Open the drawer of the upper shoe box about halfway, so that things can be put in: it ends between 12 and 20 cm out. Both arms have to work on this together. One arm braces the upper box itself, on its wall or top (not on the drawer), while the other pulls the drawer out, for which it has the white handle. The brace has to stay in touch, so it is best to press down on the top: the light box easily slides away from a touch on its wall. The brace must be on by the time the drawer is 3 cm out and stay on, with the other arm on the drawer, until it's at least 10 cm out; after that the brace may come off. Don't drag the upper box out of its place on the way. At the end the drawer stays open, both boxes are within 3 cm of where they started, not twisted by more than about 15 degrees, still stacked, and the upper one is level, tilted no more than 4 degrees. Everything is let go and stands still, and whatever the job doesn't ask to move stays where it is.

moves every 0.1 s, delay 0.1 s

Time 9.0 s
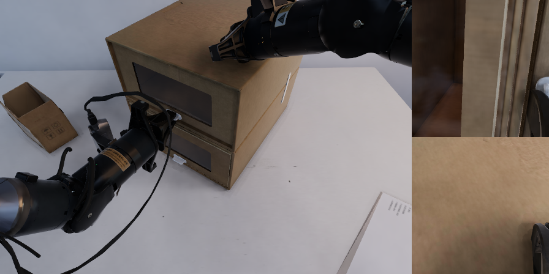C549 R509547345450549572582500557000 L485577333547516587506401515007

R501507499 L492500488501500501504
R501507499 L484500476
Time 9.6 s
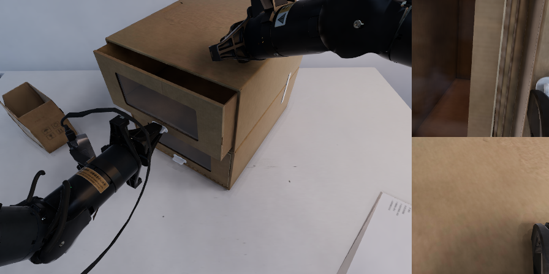C549 R509547345450549572582500557000 L477577321546516587506401515007

R501507499 L477500462
R501507499 L481500466
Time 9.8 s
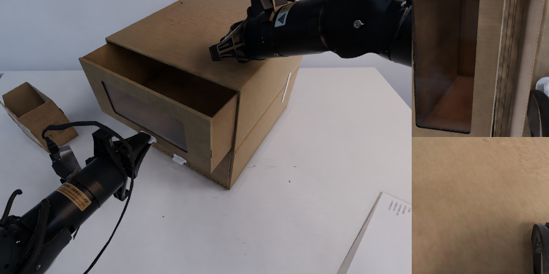C549 R509547345450549572582500557000 L473577315546516587506401515007

R501507499 L484500472
R501507499 L491500481
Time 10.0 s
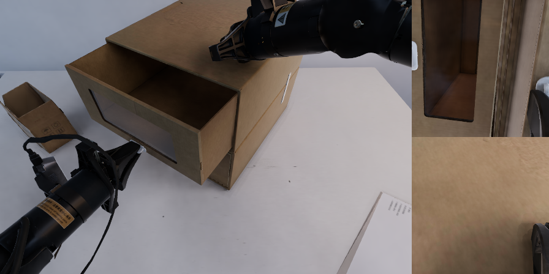C549 R509547345450549572582500557000 L470577311546516587506401515007

R501507499 L493499484
R501507499 L493499485
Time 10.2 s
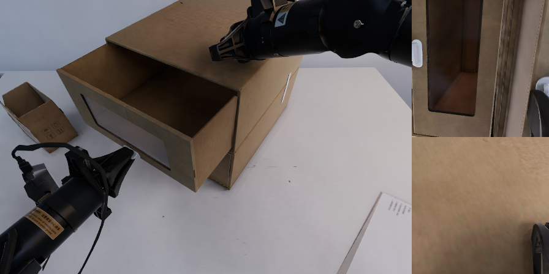C549 R509547345450549572582500557000 L469577309546515587506401515007

R501507499 L493499484
R501507499 L494499486
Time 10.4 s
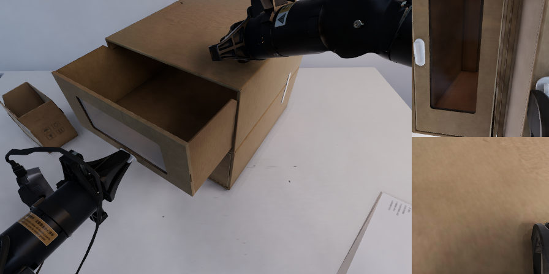C549 R509547345450549572582500557000 L467577307546516587506401515007

R501507499 L495499487
R501507499 L496499488
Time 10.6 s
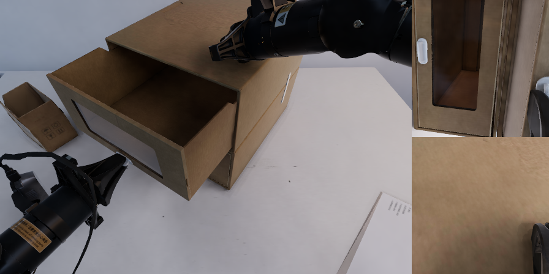C549 R509547345450549572582500557000 L466577306546516587506401515007

R501507499 L496499488
R501507499 L496499488
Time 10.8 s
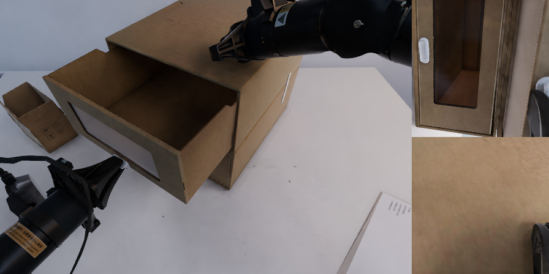C549 R509547345450549572582500557000 L466577304546516587506401515007

R501507499 L498499490
R501507499 L500499493
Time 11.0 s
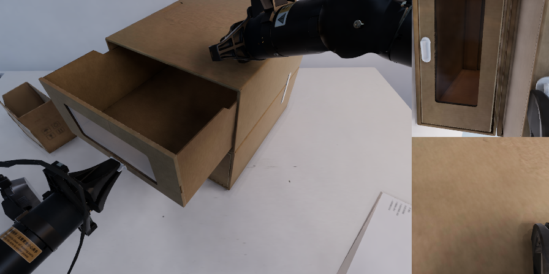C549 R509547345450549572582500557000 L465577303546516587506401515007

R501507499 L501499495
R501507499 L501499495
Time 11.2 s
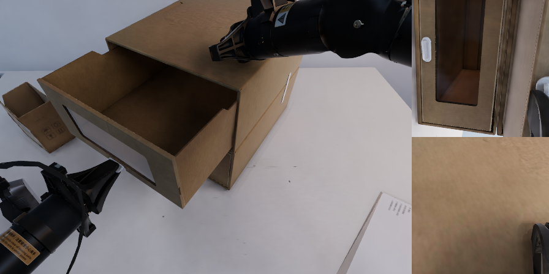C549 R509547345450549572582500557000 L465577303546516587506401515007

R501507499 L500499495
R501507499 L500499495
R501507499 L501499496
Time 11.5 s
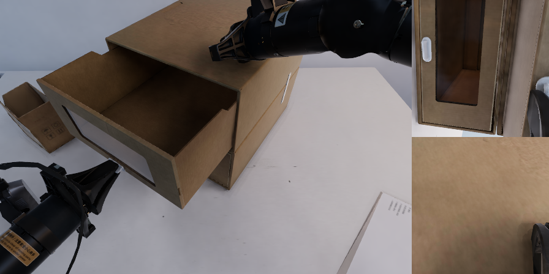C549 R509547345450549572582500557000 L464577303546515587505401515007

R501507499 L502499498
R501507499 L502499498
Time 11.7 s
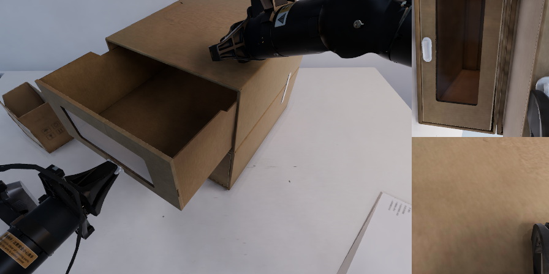C549 R509547345450549572582500557000 L464577302546515588505401514007

R501507499 L502499499
R501507499 L502499499
R501507499
R501507499
R501507499
R501507499
R501507499
R501501499 L501500499501501500523
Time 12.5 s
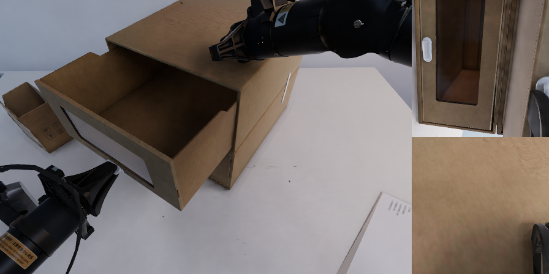C549 R509547345450549572582500557000 L464577302546515588505401514007

R501494499 L501499500501501500523
R503485496 L494497491500499498524
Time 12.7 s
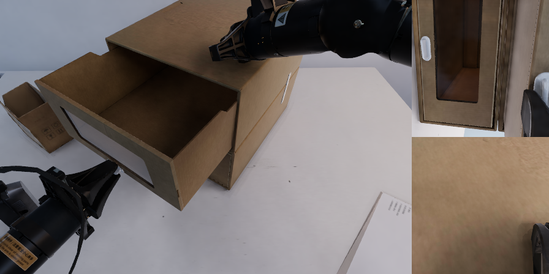C549 R510547344450550571582500557000 L466576301549513586509401510027

R504479495 L486497486498496497512
R504474495 L483498483497495497505
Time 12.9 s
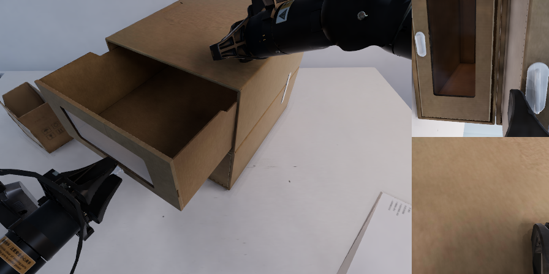C549 R510547343451553569582500558000 L465574299548512587508401509038

R503472497503501502500 L486500486497496497500
R506462494504501503540 L485493487500494497500
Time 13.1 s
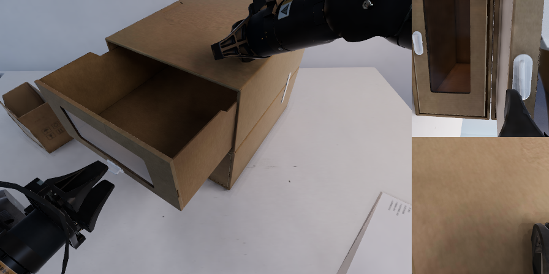C549 R511547342452556567582501558000 L464573296548511587509401508039

R508452491505501503540 L483484487504492496500
R506454493506500503529 L486487492503493496500
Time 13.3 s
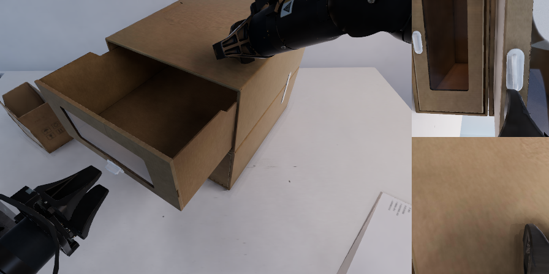C549 R512547340453559565582501558031 L462570293546507588509400504039

R504455498508501505509 L490496497500495496500
R502457502510501506500 L493500501498497496500
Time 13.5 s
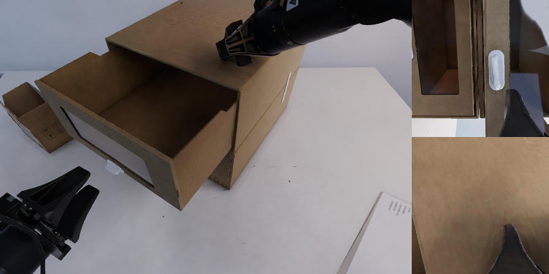C549 R512546339454561564582501558040 L461569292545506589508400502039

R501458503510501506500 L494501502498497496500
R500458503511501506500 L494501503498497496500
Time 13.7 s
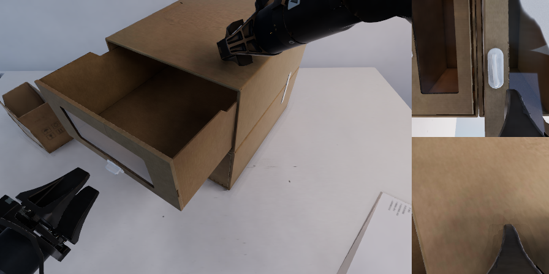C549 R513546339454561564582501558040 L461569291545506589508400502039

R500458503511501506500 L493501503497497496500
R500465503509501506500 L494500503498497497500
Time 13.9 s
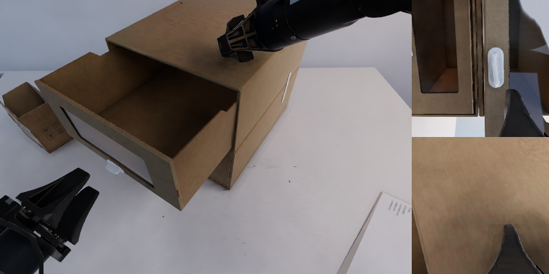C549 R513541339453558566582501558040 L461569292544506590507400503039

R499476503507501504500 L495500503499497498500
R499488502504500502500 L498500502
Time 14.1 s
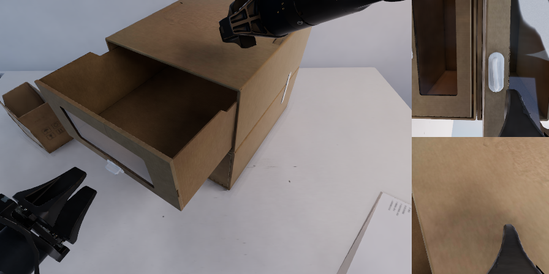C549 R513536340452554569582500557040 L460569292543505590505400504039

R500497502 L498501502
L499502501
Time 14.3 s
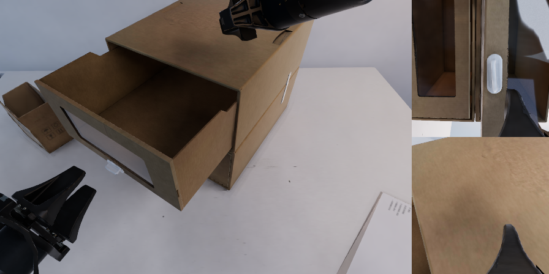C549 R513535340451553570582500557040 L459569292542505591505400504039

hold
hold
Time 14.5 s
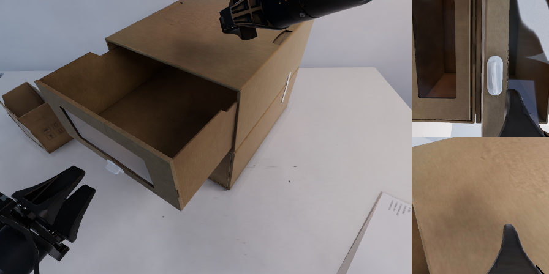C549 R513535340452552570582500557040 L459569292542505591505400504039

hold
hold
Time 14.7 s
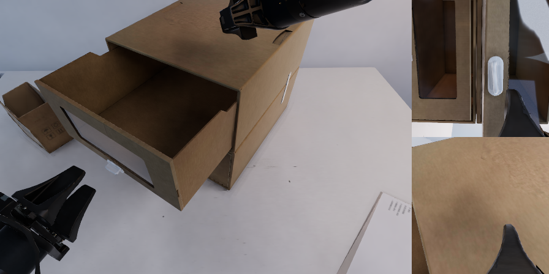C549 R513535340452552570582500557040 L459569292542506591505400504039

hold
hold
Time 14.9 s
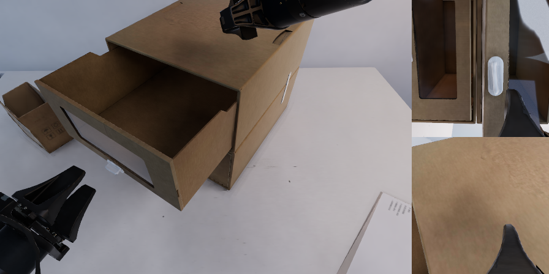C549 R513535340451552570582500557040 L459569292542505591505400504039

hold
hold
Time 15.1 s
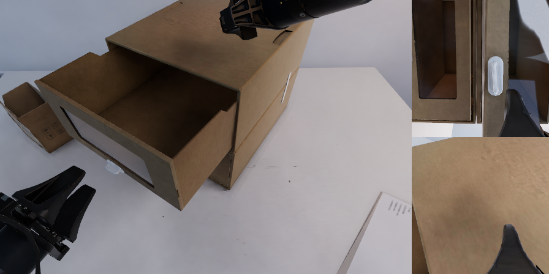C549 R513535340451552570582500557040 L459569292542505591505400504039

hold
hold
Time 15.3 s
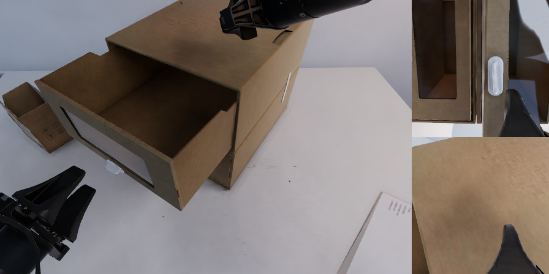C549 R513535340451552570582500557040 L459569292542505591505400503039

hold
hold
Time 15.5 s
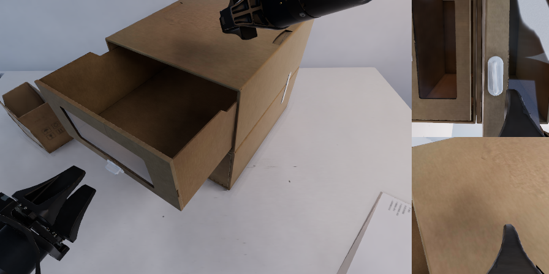C549 R513535340451552570582500557040 L459569292542505591505400504039

hold
hold
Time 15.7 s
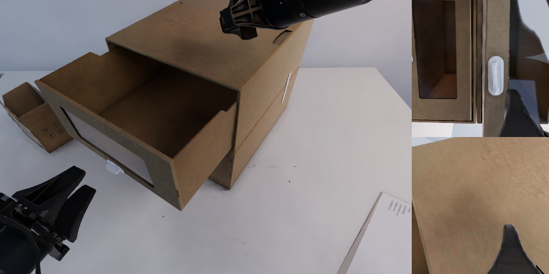C549 R513535340451552570582500557040 L459569292542506591505400504039

done
